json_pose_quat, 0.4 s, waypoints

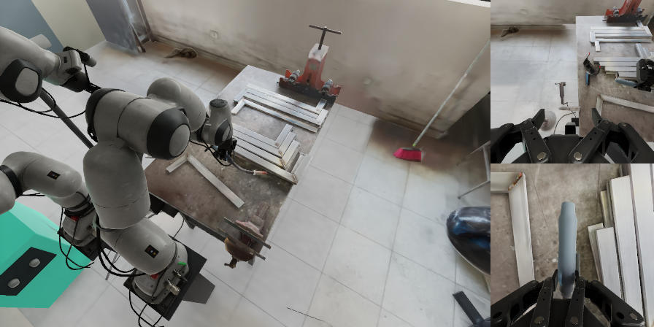R 525 -157 75, 1 -1 -100, 96 -27 1, 34. L 351 266 411, 50 -1 -86, 0 -100 0, 89. Camera 1 -559 971, 49 28 -83, 49 -87 0
{"right": {"position": [0.525, -0.157, 0.075], "rotation": [0.008, 0.796, 0.605, 0.001], "gripper": 0.034}, "left": {"position": [0.351, 0.266, 0.411], "rotation": [0.002, 0.965, -0.001, 0.262], "gripper": 0.089}}

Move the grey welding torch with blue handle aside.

{"right": {"position": [0.536, -0.070, 0.096], "rotation": [-0.001, 0.825, 0.565, 0.000], "gripper": 0.015}}
